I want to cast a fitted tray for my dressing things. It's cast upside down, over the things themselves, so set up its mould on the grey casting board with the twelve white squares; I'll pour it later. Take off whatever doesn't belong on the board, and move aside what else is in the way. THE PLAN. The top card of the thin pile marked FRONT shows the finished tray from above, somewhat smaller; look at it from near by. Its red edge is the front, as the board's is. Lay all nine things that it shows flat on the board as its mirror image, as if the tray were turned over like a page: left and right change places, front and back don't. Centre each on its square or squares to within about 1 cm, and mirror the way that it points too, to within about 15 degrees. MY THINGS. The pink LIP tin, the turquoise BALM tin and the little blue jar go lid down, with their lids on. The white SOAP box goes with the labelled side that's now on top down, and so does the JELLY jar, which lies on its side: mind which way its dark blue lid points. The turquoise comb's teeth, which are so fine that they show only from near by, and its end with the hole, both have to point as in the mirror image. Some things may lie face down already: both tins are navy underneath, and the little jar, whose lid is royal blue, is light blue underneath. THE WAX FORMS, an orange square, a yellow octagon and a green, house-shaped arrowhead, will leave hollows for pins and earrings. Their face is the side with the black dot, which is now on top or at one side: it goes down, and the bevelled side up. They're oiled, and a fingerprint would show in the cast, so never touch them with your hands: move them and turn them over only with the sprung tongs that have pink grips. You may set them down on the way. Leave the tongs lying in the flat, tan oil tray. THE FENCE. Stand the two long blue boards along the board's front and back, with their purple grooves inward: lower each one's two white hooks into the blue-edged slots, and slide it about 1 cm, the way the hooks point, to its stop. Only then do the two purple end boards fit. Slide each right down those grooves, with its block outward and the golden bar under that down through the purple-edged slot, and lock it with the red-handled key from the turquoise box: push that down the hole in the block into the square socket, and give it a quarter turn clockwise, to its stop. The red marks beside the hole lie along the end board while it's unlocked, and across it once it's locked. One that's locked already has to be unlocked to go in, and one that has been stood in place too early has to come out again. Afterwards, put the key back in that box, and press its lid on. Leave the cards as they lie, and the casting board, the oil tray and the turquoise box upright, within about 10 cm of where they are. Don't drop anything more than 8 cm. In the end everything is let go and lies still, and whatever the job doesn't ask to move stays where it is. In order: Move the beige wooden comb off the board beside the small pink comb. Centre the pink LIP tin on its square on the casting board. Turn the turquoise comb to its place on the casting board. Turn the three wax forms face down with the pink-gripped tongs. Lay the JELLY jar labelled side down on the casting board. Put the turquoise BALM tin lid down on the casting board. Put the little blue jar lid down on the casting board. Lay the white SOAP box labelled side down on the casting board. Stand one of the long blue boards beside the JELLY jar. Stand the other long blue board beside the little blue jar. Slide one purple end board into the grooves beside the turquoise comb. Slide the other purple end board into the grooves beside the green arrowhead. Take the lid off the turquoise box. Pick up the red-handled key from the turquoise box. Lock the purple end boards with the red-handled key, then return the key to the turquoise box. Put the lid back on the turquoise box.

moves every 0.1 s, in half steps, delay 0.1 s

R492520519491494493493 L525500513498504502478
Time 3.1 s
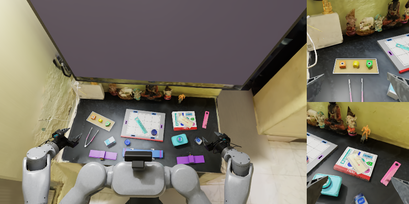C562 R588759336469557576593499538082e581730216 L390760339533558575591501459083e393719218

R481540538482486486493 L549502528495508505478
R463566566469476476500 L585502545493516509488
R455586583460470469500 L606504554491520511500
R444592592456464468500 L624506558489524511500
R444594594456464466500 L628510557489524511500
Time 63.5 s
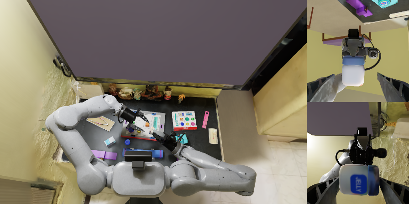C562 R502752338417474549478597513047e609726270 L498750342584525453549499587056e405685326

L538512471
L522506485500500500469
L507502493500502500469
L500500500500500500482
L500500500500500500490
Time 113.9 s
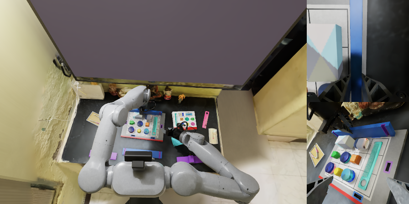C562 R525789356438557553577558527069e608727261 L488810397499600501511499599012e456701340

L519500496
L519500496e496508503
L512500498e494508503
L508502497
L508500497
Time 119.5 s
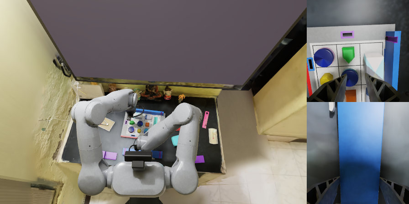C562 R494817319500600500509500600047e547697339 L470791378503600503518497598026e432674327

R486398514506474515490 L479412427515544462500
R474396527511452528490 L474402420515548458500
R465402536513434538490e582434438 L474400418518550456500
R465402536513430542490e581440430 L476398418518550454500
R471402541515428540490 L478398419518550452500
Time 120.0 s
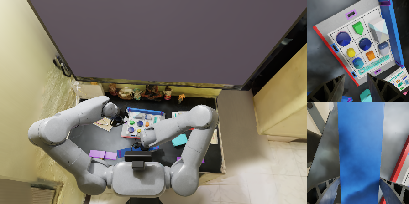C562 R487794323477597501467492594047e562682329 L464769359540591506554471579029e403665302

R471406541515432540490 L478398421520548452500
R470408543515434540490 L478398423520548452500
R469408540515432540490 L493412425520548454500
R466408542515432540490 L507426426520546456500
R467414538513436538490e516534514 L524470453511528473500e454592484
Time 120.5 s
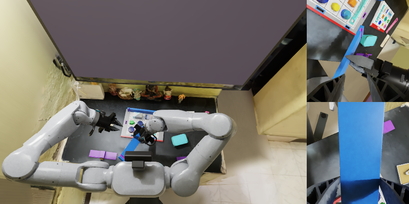C562 R479770331446583484424461551047e575678318 L460745336574567490564436542029e378681277

R469422534512440536490e503538527 L534508484503508490500e466580512
R476444527507458527490 L527508491
R483464520504472517490 L509502495
R493482507503486506490
R498494504 Le494516499
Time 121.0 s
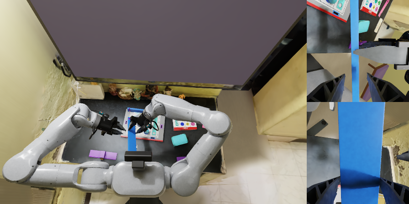C562 R473755337438570465422439515047e576684322 L465744332578561486562429535029e372694276

Le494516499
hold
hold
hold
hold
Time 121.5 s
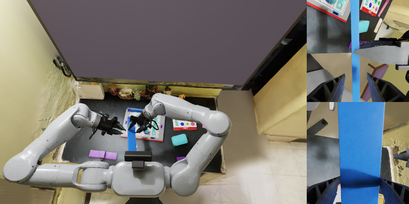C562 R473755337438571465422439514047e575684322 L465744332578561486562429535029e372695276

hold
hold
hold
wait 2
L521516495
L541530491500498498500
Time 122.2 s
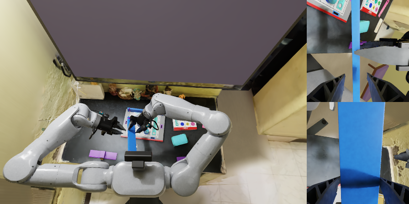C562 R473755337438571465422439514047e575684322 L465745332578561487562429535029e372696277

L544532483
L538530485
L519518490498502502471
L505508493498502502471
L500502498500502500485e498510502
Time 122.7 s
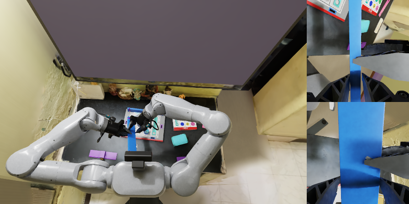C562 R473755337438571465422439514047e575684322 L473751330578561487561429535013e372696281

L502500498500500500488e496512499
L502498498500500500488
L500498498500500500488
hold
hold
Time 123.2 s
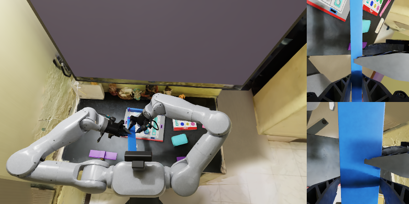C562 R473755337439571465422439514047e575684322 L473751330578561487561429535012e372697281

hold
hold
hold
R498502500500500500514
R498502500500500500514
R500502500500500500510
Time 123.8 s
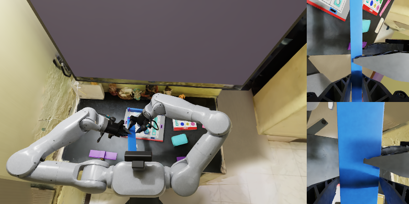C562 R473755337438571465422439514054e575684322 L473751330578561486561429535012e372697281

hold
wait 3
R517480510
R534462518
R559474540493522491510 L497508510497490508490
R581494549484544482510 L494516517494480515490
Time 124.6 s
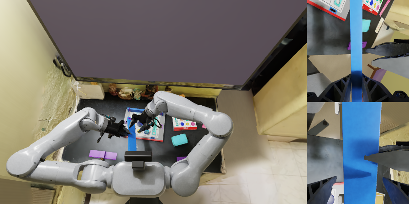C562 R478751339439571465421440517061e578683319 L473751330578562488561430537012e373696282

R590530550477566475506e554512454 L511544522486466530490
R591558546472578468500e551520460 L527568528481454542490
R592570538466578467500 L532584520480454548490
R590568538468578468500 L532588518480452548490
R588570537468580468500 L532588516478454548490
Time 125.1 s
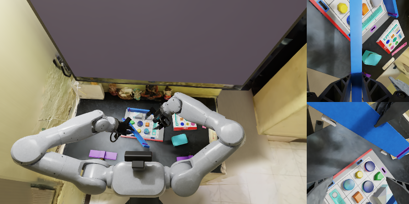C562 R500763352444581485440472575069e588685311 L478764340557582506556456570012e385678293

R588570537468580468500 L532586518478454548490
R590570540468578468500 L535584525480454546490
R589570542468578468500 L537584523480454546490
R582570539470574468500e493520525 L535586523480456544490
R578568536472570468500e490526531 L535588523481458540490
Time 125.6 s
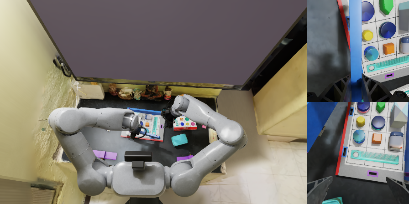C562 R524781362464593494507509599069e589686311 L486785347515599506526490596012e418670321

R553548525478550479500 L525588513489476523490
R536532517486532486500 L516584504495492509490
R517516508495514493500 L501570494496496503490
R504506502 L499556496
L497530494e519512506
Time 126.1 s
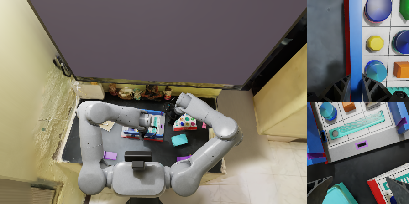C562 R535791367476597491541518589069e587690316 L490804350500600501511499599012e437681334

L499510496e514500500
L498502500
hold
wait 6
L502504500
L504508501
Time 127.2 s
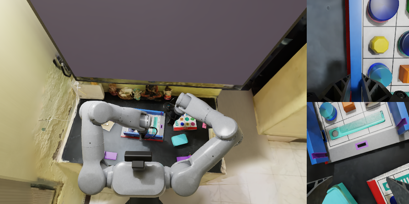C562 R535791367476597491541518589069e587690316 L490806349500600500511500599012e439683335

L504510501
L502510500
L500510502
L502508502
L500506500
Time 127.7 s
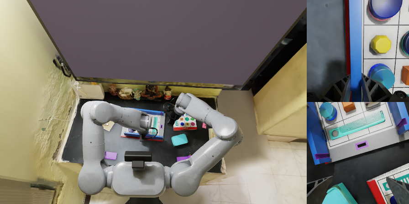C562 R535791367476597491541518589069e587690316 L490809349500600500511500599012e440684336

hold
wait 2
L502504500498500500507
L502506500
L494504501
L488502502
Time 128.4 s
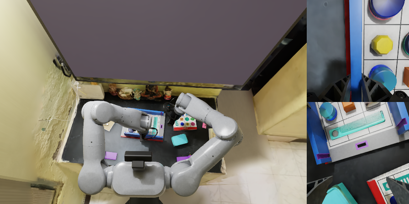C562 R535791367476597491541518589069e587690316 L490810349500600499511501599012e440685336

L484500502
L484500502
L483500504
L481500504
L486500502
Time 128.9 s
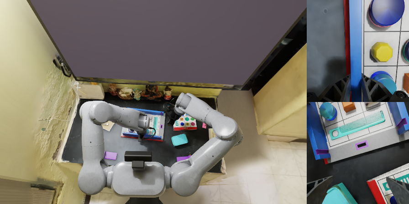C562 R535791367476597491541518589069e587690316 L487810350501600499512501599012e438685336

L492500501
L492500501
L492500501
L492500501
L492500501
L492500501
L492500501
L492500501
L492500501
L492500501
L492500501
L492500501
R523498493499518506478 L496500501500500502490
R546496486500536512478 L498500500
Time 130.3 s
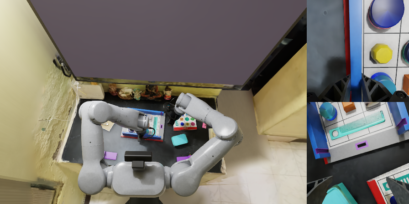C562 R535790367475596492542519589064e589692312 L487810350501600499512501599012e438685336

R578496476503560521487 L498500500500500500514
R595494470507574527500 L498500500500500500508
R600494456514578532500 L500474500500500500505
R595494450520578533500e543714253 L502448500
R580500438534580533500e483684236 L486428496498488504527
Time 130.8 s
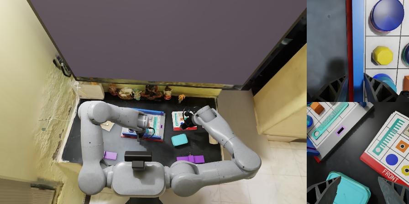C562 R556790360461591515578524558048e605710279 L486807349500600498512502599020e437683335

R600516412539586525500e425634218 L466422486495474507527
R599536373539578511500e371570215 L431458471490452515515
R578542359540568499500e327520240 L403496455485436522500e484474480
R541548352535550490500e313472291 L388516445481430526500e500478484
R513554352530534486500 L383514451482430528500
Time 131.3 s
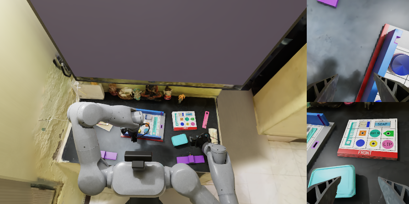C562 R573794340475570567597517518048e586733223 L469798341490598485470511595046e431674329

R487552365522520487500 L383516451481430526500
R479552376516514486500 L385516449481428526500
R481540411509508489500 L385516449480428528500e504498499
R488532434503506494500 L383516449480430528500e503504504
R494516469 L389514456485434526500
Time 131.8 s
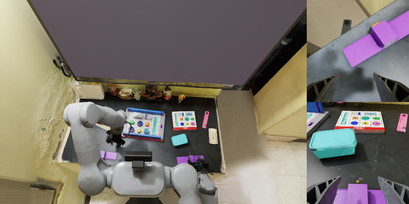C562 R571804313493557582600501508048e555721202 L440802326486589457416511552046e429673327

R500510486 L397514455485436524500
R501502496 L425512468488454517500
L448510479493470511500
L479506491497484506500
L492502499e509504505
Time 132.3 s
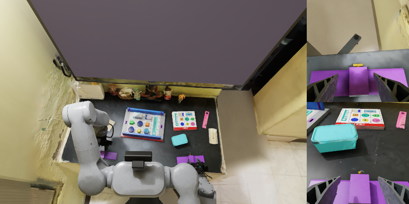C562 R570805310495558582600500507048e552720201 L420805317493582443401500512046e426676329

hold
hold
L501502504
L501502504
hold
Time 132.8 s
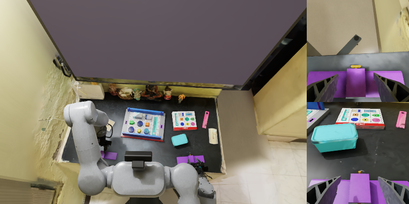C562 R570805310495558582600500507048e552720201 L420805317493582443401499510046e427677330

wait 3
R500520500
R500540502
R499552504
R499552504
R498538504
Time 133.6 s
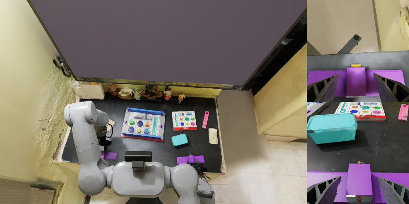C562 R571813310495558581600500507048e553725202 L420805317493582443401499511046e427677330

R498522504
R499508504502500500472
R499502504500500500472
R498500502500500500484
R498500502500500500489
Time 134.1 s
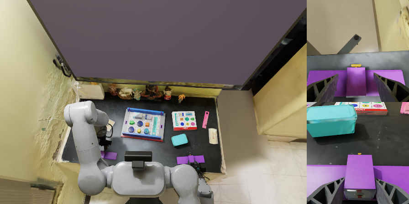C562 R571817310495558582600500506031e554728202 L420805317493582443401499511046e427677330

R498500502500500500488
R498500502500500500488
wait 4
R500472502500498498490
R499444504500496498490
R496426520502468482490
R490424535502440466490
R486432549505426458490
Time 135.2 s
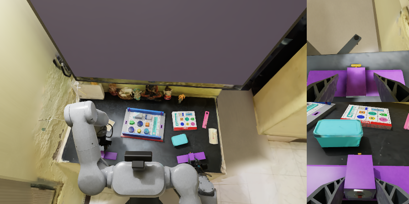C562 R570806313487558581597492522032e558723203 L420805317493582443401499511046e427677330

R483444552508422457490
R481452554510422455490
R479454554514422455490
R475458553518422456490
R477462554522422456490
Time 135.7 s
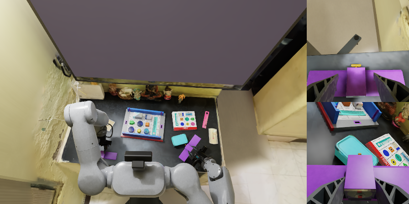C562 R565793325459563566551456574032e580719214 L420805317493582443401499511046e427677330

R473464553525422459490
R473468553527422459490
R471472553529422461490
R467472552533422464490
R465476552535422466490
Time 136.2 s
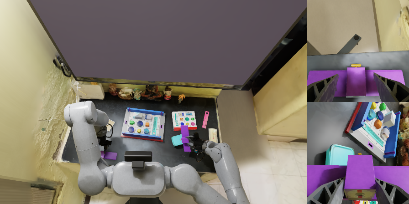C562 R558786337443568546474432569032e598722233 L420805317493582443401499511046e427677330

R463480552536422468490
R459484551538422471490
R456488549540422471490
R454492549542422473490
R450494548541420475490
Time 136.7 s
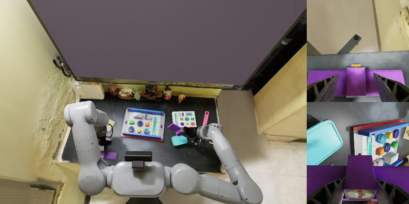C562 R548783349438573528425434505032e607722257 L420805317493582443401499511046e427677330

R448500546541420477490
R444506543543420477490
R442514541545420479490
R439518539543422481490
R439526537541426481490
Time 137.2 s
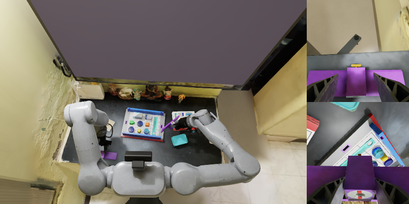C562 R535784361438577514439465429032e608714284 L420805317493582443401499511046e427677330

R437528534540426483490
R444540529534434486490
R450552526530446488490
R472554511515470492490
R490550501502492496490
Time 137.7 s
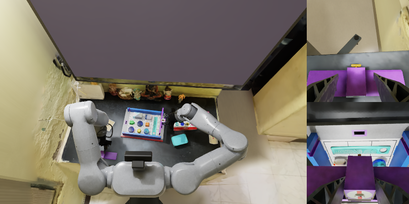C562 R521793369442581507487499401032e600708305 L420805317493582443401499511046e427677330

R500530500
R500510498
hold
hold
R504506502
R505512505498502500490
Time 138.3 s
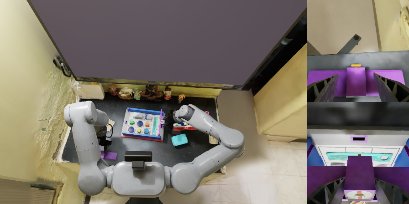C562 R521798369443582506489500401032e598709308 L420805317493582443401499511046e427677330

R504516502
R500514502
R500508500
hold
hold
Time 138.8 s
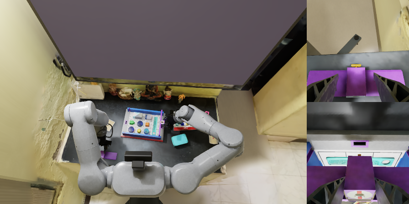C562 R521801369443582506488499401032e598710309 L420805317493582443401499511046e427677330

hold
R500520500
R500536500
R500538498
R500528498
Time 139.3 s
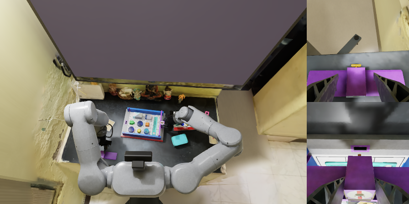C562 R521805369443582506488499401032e597711310 L420805317493582443401499511046e427677330

R502520500
R502516500
R502510500
hold
hold
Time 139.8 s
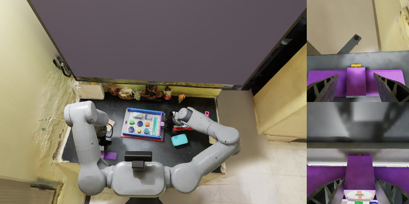C562 R521809369443582506488499401032e596713312 L420805317493582443401499511046e427677330

hold
R500500500500500500514 L500520500
R500500500500500500510 L498540500
R500482500500500500506 L499550496
R500462502 L501552496
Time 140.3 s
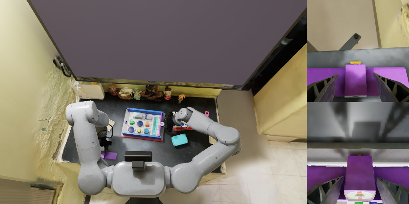C562 R521809369443582506488499401041e596712312 L420810318493582444401499511046e427681332

R500442502 L501538496
R498432502 L500522498
R498440504 L500510500498500500473
R498452504 L500504500498500500473e516504504
R498472502 L500500498500500500485e516500502
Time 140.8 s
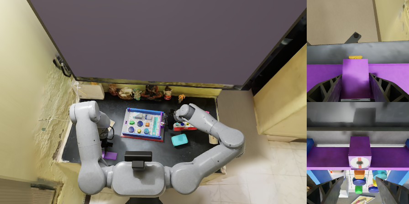C562 R522797369444582506488499401041e598708308 L420817318493582443401500511033e427687336

R498488502 L498500498500500500489
R498496498 L498500498500500500488
R498496498 L498500498500500500488
R498496498
R498496498
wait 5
L500472500
L502444500
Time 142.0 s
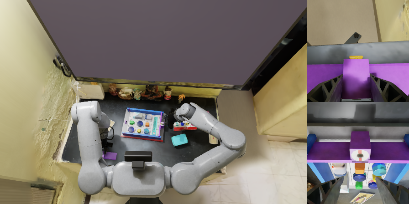C562 R522794369443582506488499401041e599707307 L420816317493582443401500511032e428686335

L513428528512512487490
L524426547524524473490
L542448568533532460490
L550472581538540452490e419468437
L554480581539540448490e420490448
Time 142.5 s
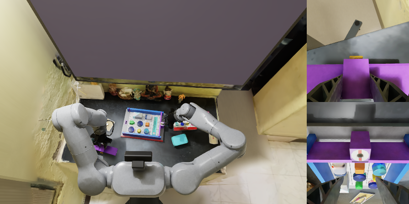C562 R522794369443582506488499401041e599707307 L425802327501591458407517533032e417672323

L550480579539540450490
L550480579539540450490
L550480581539540450490
L546480582539540450490
L544482580538540452490
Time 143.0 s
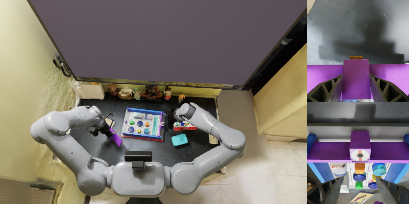C562 R522794369443582506488499401041e599707307 L438797347534593485443533575032e400674313

L544484580538540452490
L544484580536540452490
L540484580536540452490
L540486580538540452490
L535504573534536458490
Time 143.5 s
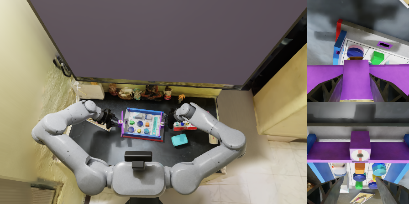C562 R522794369443582506488499401041e599707307 L451792367569572493492517598032e392689317

L532520565529532463490
L518538536514516482490
L504548513
L501528504
L503508504
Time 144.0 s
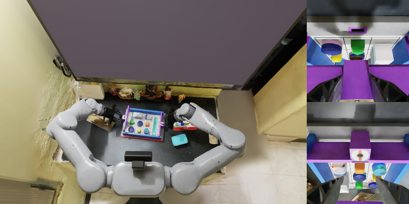C562 R522794369443582506488499401041e599707307 L456798376581558490512501599032e396705327

L503498506
L501496504
L501496504
L501498504
L501498504
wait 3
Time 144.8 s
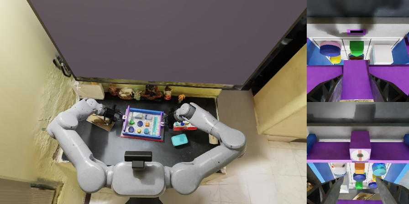C562 R522794369443582506488499401041e599707307 L456798377581558490511501599032e396706328

L500508502
L498514502
L498516498
L500514500
L500508500
hold
